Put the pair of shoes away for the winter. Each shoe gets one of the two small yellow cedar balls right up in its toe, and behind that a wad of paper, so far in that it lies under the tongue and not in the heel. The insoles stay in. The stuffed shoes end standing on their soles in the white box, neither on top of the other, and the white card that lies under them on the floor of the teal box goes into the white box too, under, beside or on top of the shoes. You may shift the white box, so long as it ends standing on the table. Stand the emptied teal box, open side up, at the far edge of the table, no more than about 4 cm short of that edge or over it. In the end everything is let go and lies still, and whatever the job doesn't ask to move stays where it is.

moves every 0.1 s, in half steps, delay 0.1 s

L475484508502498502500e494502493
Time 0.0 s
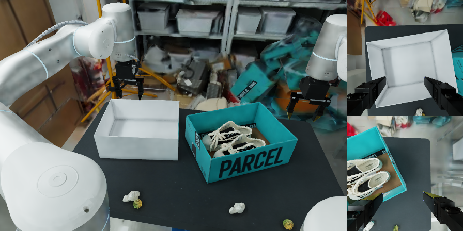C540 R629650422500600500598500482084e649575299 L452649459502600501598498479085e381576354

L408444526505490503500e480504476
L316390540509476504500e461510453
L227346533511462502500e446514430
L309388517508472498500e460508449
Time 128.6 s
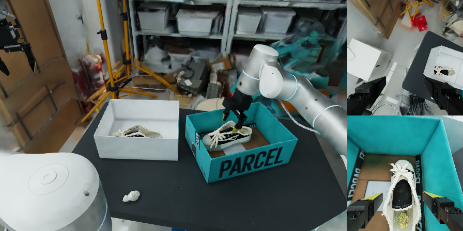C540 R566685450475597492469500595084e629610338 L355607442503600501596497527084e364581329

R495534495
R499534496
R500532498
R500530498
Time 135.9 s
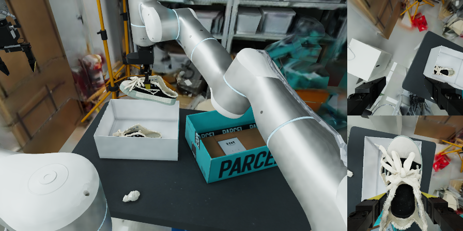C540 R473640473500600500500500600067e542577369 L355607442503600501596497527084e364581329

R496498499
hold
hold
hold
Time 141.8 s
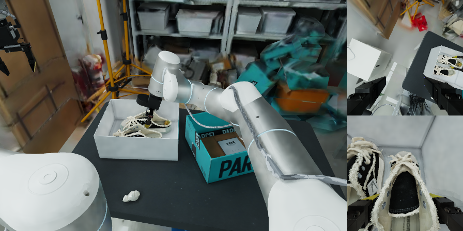C540 R466697475467595501502500600084e551601371 L355607442503600501596497527084e364581329

R516504499500500502500
R513502501
R514502499500500502500
R513500501
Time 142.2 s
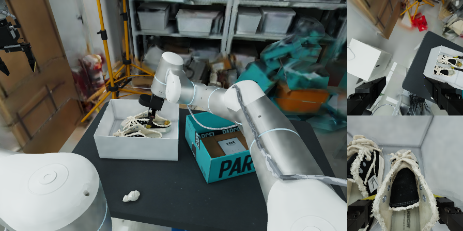C540 R468698475466594501503500600084e554600372 L355607442503600501596497527084e364581329

R514502499
R508500500
R508500500500500502500
R509500502
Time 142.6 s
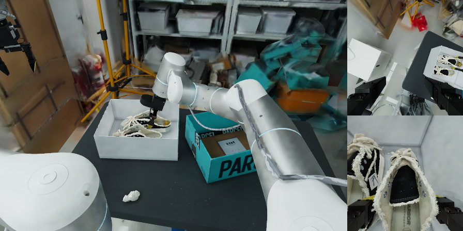C540 R470698474465594501503500600084e555600372 L355607442503600501596497527084e364581329

R513502501
R509500502
R508500500500500502500
R511500502
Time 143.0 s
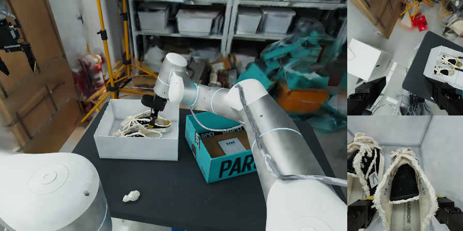C540 R471698474464593501503500600084e556599372 L355607442503600501596497527084e364581329

R513500501
R511500502
R508500500500500502500
R510500500
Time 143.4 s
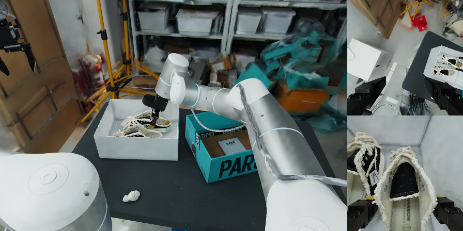C540 R472698474463593501503500600084e558599372 L355607442503600501596497527084e364581329

R508500500
R505498503
R502498502
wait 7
R513502501500500510500
R523502501500500520500
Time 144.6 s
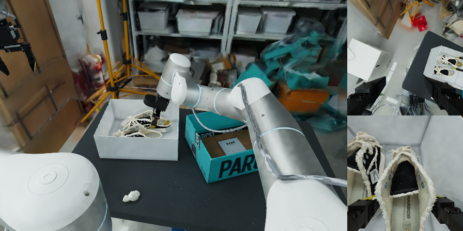C540 R472698475461592501502500600084e559598372 L355607442503600501596497527084e364581329

R542510497498500521500
R531512491499500513500
R514514489498500502460
R498508490498498500460
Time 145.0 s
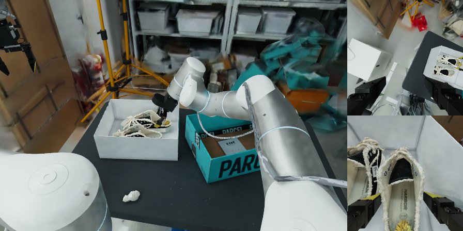C540 R478698475450587502503499600072e564595371 L355607442503600501596497527084e364581329

R497504497498498500460
R497504497498498500460
R497504497500500500460
R497504497
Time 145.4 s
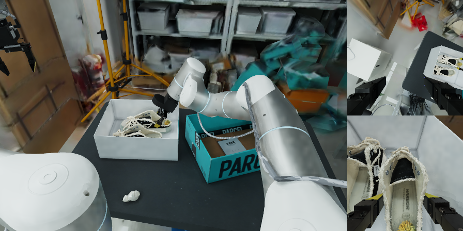C540 R478698475450587502503500600071e564595371 L355607442503600501596497527084e364581329

R491492496499500496490
R487482497498498492490
R481474498499498494490
R477466505501500496490
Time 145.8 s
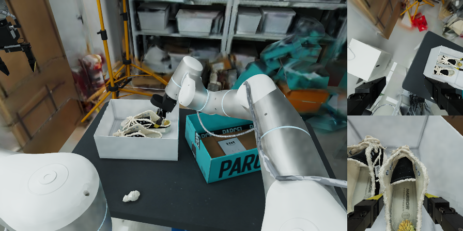C540 R477697474455589501502501600071e564595371 L355607442503600501596497527084e364581329

R477464507501500496490
R479466509502500498490
R480466511502500498490
R479468507501500496490
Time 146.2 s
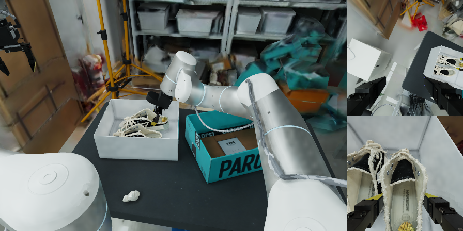C540 R474693474458591501502500600071e563595371 L355607442503600501596497527084e364581329

R473464508501502496490
R473464508501502496490
R473462508499500496490
R477466507
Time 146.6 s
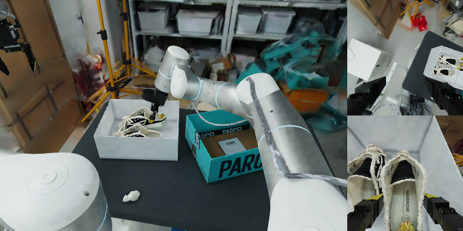C540 R471689473465594500502501600071e560595372 L355607442503600501596497527084e364581329

R475466509502502498490
R479468509501502494490
R471464506501500496490
R471464506501500496490
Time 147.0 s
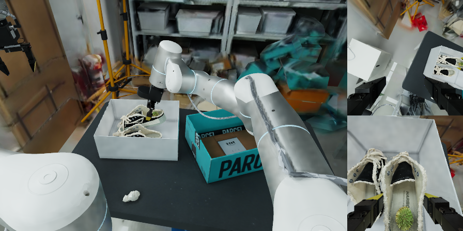C540 R467684474470595501502500600071e556596372 L355607442503600501596497527084e364581329

R473464506499500496490
R475468508500502498490
R475470508500502498490
R476472503501502494490
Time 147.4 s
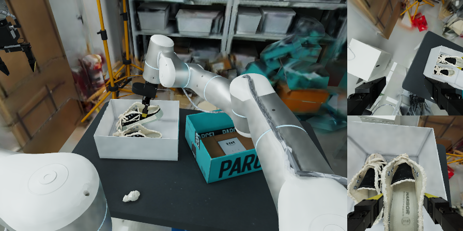C540 R464680474475597500502500600071e551596372 L355607442503600501596497527084e364581329

R468470505501502494490
R466470501499500496490
R466470503499500496490
R474474504499502496490
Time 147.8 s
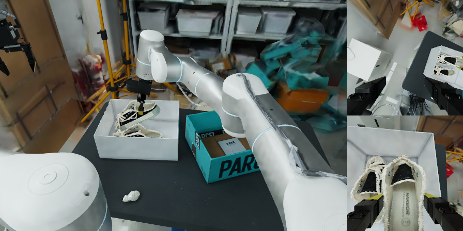C540 R460676475480598501502500600071e545596371 L355607442503600501596497527084e364581329

R482482502
R492492502
R501496504
R500496502
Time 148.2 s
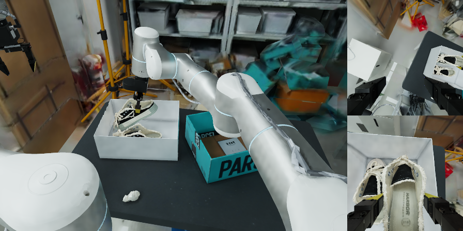C540 R458674475482598501503500600071e540595371 L355607442503600501596497527084e364581329

R498496498
R496496499
R498496500
hold
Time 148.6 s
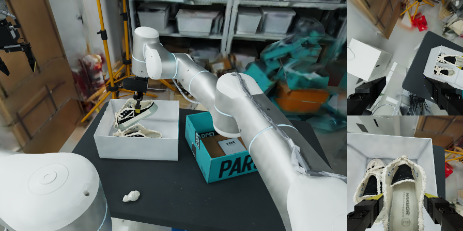C540 R457674475482598501503500600071e540595371 L355607442503600501596497527084e364581329

hold
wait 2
R508508500501500504490
R516516500499500506490
R533524501501500504490
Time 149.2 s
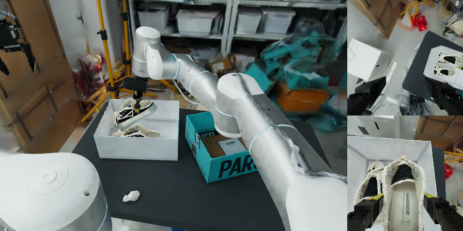C540 R457674475479598500503500600071e542595371 L355607442503600501596497527084e364581329

R533522503501500504490
R533524499501498504490
R524520499
R526522498500500502490
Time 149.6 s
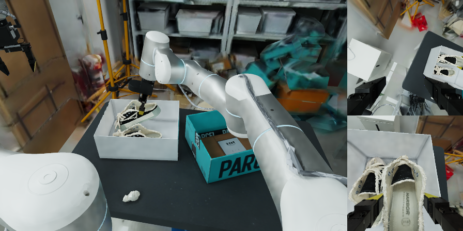C540 R462679475475597500502500600071e549596372 L355607442503600501596497527084e364581329

R520524500501500504490
R531532499500500502490
R530530497501500504490
R530532497
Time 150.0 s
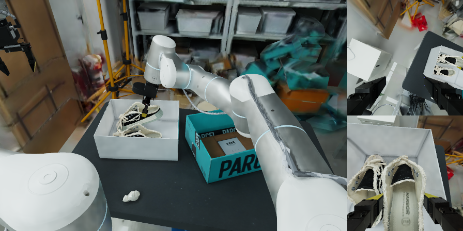C540 R464681475470595501503500600071e553597372 L355607442503600501596497527084e364581329

R528530498500498500490
R524528497498498502490
R522532497498500502490
R524536497500500502490
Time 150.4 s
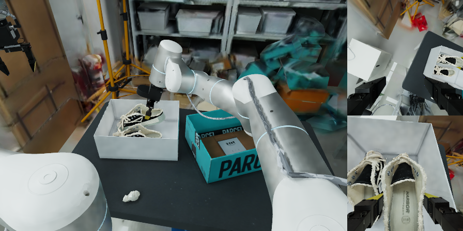C540 R468685475466594501502500600071e557597372 L355607442503600501596497527084e364581329

R524538497500500502490
R525536494500500502490
R523538495500500502490
R521538493498500502490
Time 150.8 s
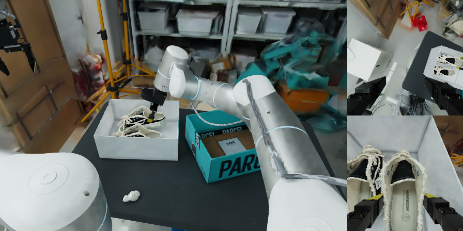C540 R470690475463593501503500600071e559597372 L355607442503600501596497527084e364581329

R521540493498498502490
R517534494
R515532493500500500490
R511530494
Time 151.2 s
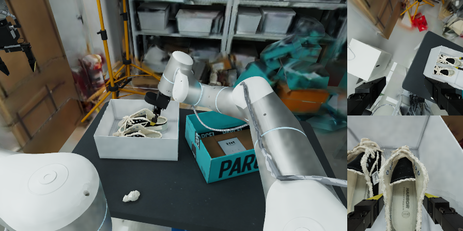C540 R473696476459591502503500600071e560598372 L355607442503600501596497527084e364581329

R511524494498500500515
R507514494498498498515
R505510495500498498513
R503508497
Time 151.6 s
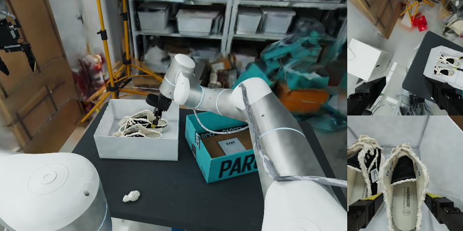C540 R474698475459591501502500600084e560598372 L355607442503600501596497527084e364581329

R503508497
R505508497
R503506497
R504492499
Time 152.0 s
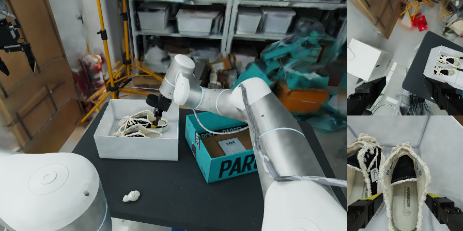C540 R474698475459591501502500600084e560598372 L355607442503600501596497527084e364581329

R506478499
R507466503
R505464503
R503464503
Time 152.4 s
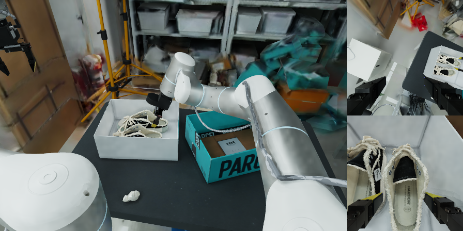C540 R475695474460592501502500600084e562596372 L355607442503600501596497527084e364581329

R500464500
R500462502
R500466502
R500468502
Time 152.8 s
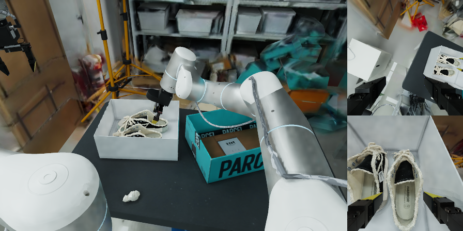C540 R476689474460592501502500600084e564593371 L355607442503600501596497527084e364581329

R502468502
R502464502
R503464503
R500476502
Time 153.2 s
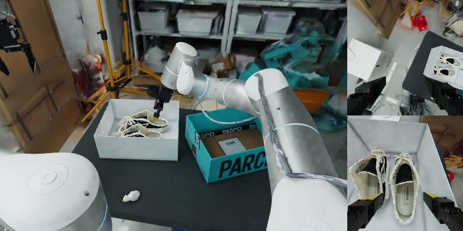C540 R476684474460592501502500600084e566592371 L355607442503600501596497527084e364581329

R498488500
R498496498
R498496500
R498496502
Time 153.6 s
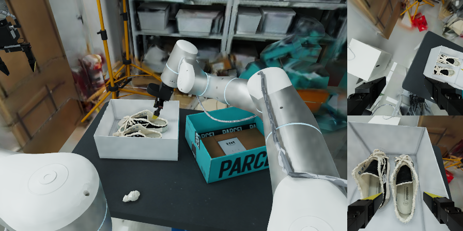C540 R476682474459591501502500600084e567591371 L355607442503600501596497527084e364581329

R498496502
R498496502
hold
hold
hold
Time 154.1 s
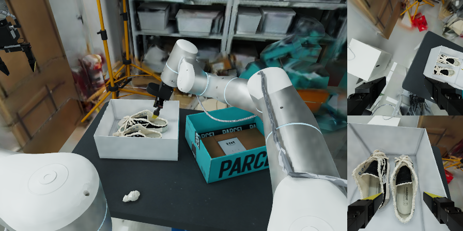C540 R476682475459591501502500600084e568590371 L355607442503600501596497527084e364581329

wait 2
R495494487e508494498
R484478456495498503500e528482496
R474458409491492504500e557470488
R473448367487488505500e586466479
R474448327484486510500e608476470
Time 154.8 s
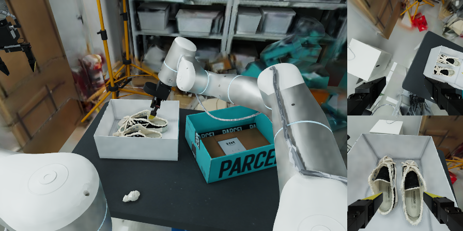C540 R472675464457590497500504600084e575587369 L355607442503600501596497527084e364581329

R482460299482484510500e619492464
R489472283481482508500e620512457
R491480289483484508500e606528458
R491484320486486509500e582534464
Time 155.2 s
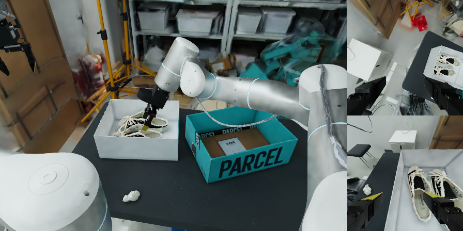C540 R467665429452586483492514599084e595586363 L355607442503600501596497527084e364581329

R498494378489488506500e554526474
R504504442494494501500e524512489
R504506483
R503504495
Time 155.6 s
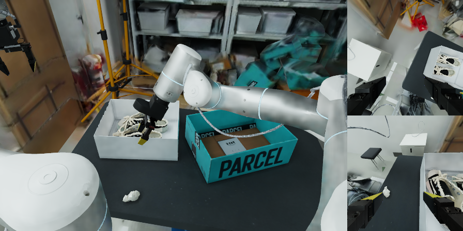C540 R466663409450583476485520597084e604591359 L355607442503600501596497527084e364581329

R502504498
R501504496
R502504498
hold
hold
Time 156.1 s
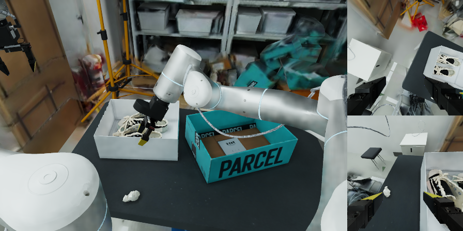C540 R466664409451583475485520597084e604591359 L355607442503600501596497527084e364581329

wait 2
R494522483505496497500e496502501
R482580436516480488500e484504510
R472638371525462482500e467506517
R469664322528448479500e454506522
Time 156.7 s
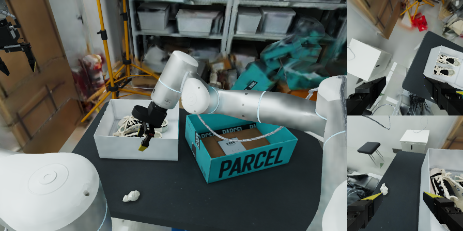C540 R465672404455587480479511597084e603591360 L355607442503600501596497527084e364581329

R482648318525448482500e456504522
R493598366516462488500e467502516
R500546433505482495500e483502508
R498510482
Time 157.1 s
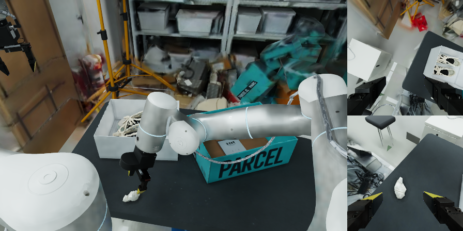C540 R462697376470594484452500588084e596592363 L355607442503600501596497527084e364581329

hold
hold
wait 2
R495512497500500500494
R492522493500500500494
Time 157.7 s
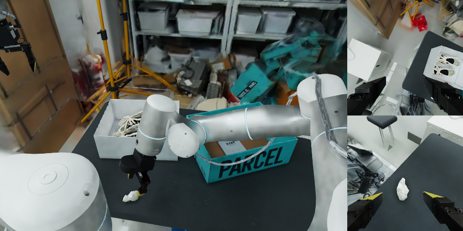C540 R462697376469594484453500588083e595592363 L355607442503600501596497527084e364581329

R496532491500500498488
R498534490500500498488
R498530492500500498488
R498528492500498498489
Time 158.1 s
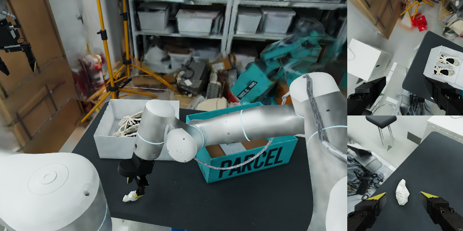C540 R460702375469594484453500588066e592591365 L355607442503600501596497527084e364581329

R499520494500498498493
R499520496
R495518497
R497518497
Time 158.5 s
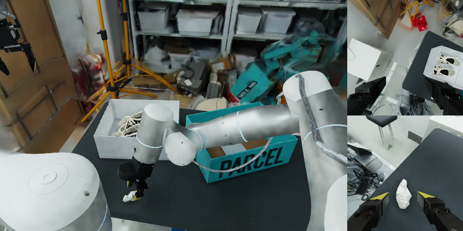C540 R459705374470594483452500588059e589591366 L355607442503600501596497527084e364581329

R497516497
R500510498500500500494
R502506500500500500494
R502502500500500500488
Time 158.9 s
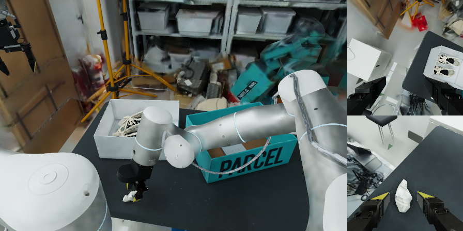C540 R459707374470594483452500588056e587590366 L355607442503600501596497527084e364581329

R502502500500500500488
R500502500500500500488
R502502500500500500488
R502502500500500500488
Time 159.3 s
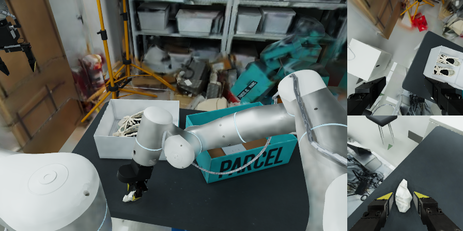C540 R459707374470594483452500588039e587590366 L355607442503600501596497527084e364581329

R500500500500500500488
R500500500500500500488
R500500500500500500488
R500500500500500500488
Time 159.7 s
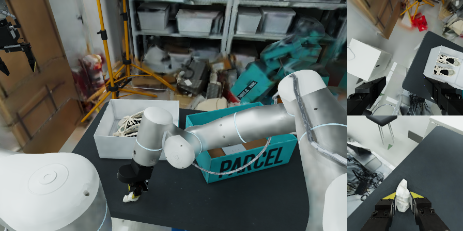C540 R459707374470594484452500588025e587590366 L355607442503600501596497527084e364581329

R500500500500500500494
R500500500500500500494
R500488500500500500494
R500476500500500500504
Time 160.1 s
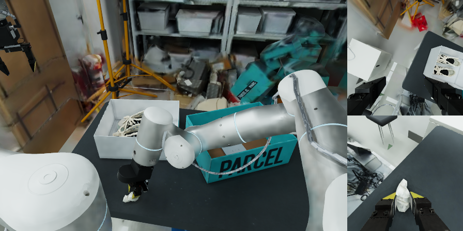C540 R460707373471594483452501588025e588591366 L355607442503600501596497527084e364581329

R496464501
R492460502
R492472502
R495484503
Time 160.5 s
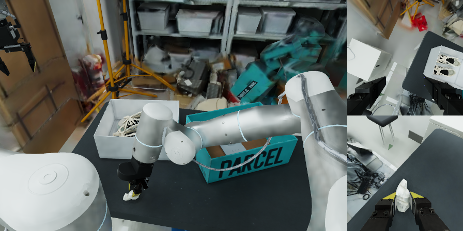C540 R459702373470594483452500588025e590591365 L355607442503600501596497527084e364581329

R498494500
hold
R498496500
R498496500
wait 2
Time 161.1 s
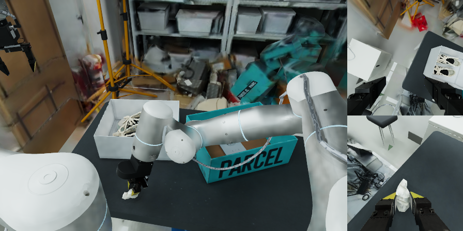C540 R459701373470594483452500588024e591591365 L355607442503600501596497527084e364581329

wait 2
R502486526498504500500e507502496
R513450585489512505500e528508490
R528396658478522513500e556518477
R553350705471530525500e575528467
